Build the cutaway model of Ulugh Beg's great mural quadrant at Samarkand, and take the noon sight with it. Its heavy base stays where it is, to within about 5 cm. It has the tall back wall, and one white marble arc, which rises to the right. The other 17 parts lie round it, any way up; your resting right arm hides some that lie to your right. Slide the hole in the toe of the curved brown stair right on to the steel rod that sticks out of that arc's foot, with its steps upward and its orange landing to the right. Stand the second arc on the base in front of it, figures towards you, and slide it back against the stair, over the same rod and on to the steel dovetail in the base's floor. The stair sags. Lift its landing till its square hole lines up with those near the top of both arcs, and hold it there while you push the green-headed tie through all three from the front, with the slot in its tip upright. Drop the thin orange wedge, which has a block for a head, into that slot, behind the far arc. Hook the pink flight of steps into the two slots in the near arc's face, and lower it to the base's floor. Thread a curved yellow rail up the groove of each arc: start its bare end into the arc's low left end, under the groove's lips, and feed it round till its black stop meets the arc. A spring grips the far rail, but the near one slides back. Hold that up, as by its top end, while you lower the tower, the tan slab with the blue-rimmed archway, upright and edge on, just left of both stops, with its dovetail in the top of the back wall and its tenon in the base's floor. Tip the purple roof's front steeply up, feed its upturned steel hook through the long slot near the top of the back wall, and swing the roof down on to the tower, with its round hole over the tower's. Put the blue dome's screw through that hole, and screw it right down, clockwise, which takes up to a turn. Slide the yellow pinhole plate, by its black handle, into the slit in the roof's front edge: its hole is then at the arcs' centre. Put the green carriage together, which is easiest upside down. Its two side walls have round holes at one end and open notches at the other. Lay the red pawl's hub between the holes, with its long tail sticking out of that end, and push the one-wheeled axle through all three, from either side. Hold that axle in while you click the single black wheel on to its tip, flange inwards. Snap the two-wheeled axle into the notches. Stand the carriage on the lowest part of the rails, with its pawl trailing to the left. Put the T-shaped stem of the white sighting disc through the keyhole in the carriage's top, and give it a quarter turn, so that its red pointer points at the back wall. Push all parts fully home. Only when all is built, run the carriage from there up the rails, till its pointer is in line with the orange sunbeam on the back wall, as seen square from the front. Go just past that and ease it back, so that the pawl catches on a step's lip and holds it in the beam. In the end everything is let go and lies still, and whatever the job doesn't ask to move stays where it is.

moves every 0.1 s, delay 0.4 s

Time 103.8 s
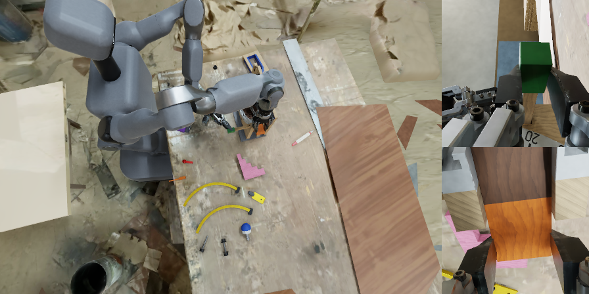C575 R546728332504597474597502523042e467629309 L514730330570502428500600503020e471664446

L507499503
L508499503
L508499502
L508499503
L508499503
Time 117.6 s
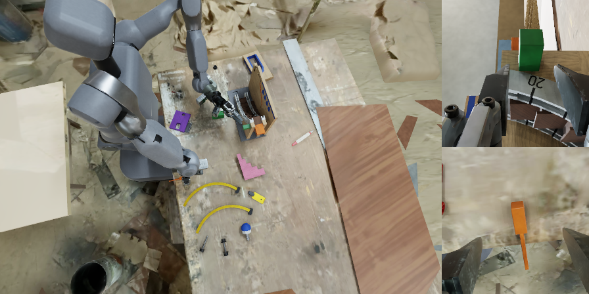C575 R454755281479598497521501402065e431602301 L526730342569502428501600503035e466663457

R491522500500499504480
R493518500500499503494
R496517500
R495516500
R496511501
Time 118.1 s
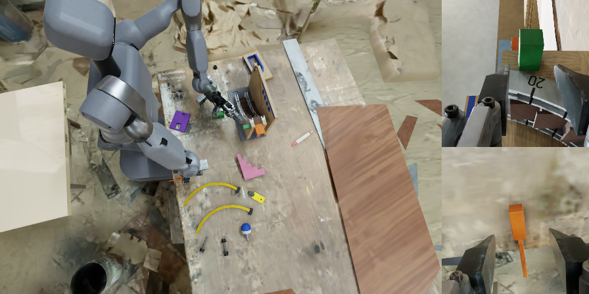C575 R452761281476597496522501403039e436605300 L526730342569502428501600503035e466663457

R496509501
R497508500
R496508500
R497508501
R497508501
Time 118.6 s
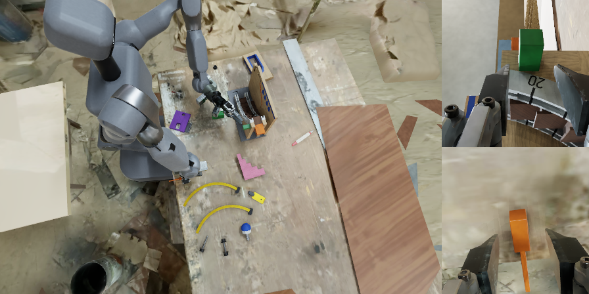C575 R450767280475597496523501403038e443609297 L526730342569502428501600503035e466663457

R497507500
R498504500
R499502501
hold
hold
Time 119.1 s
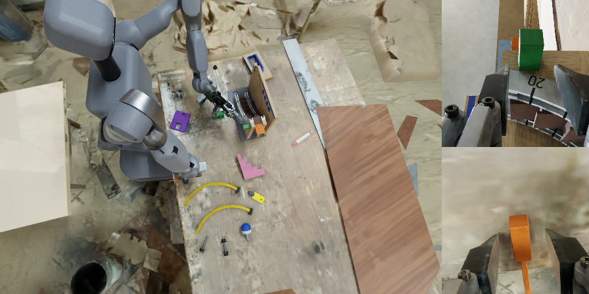C575 R449771280475597496523502403038e446611296 L526730342569502428501600503035e466663457

R500501501500499501462
R500501501500499501462
R499501502500500500473
R500500500500500500487
R500500500500500500487
R500500500500500500487
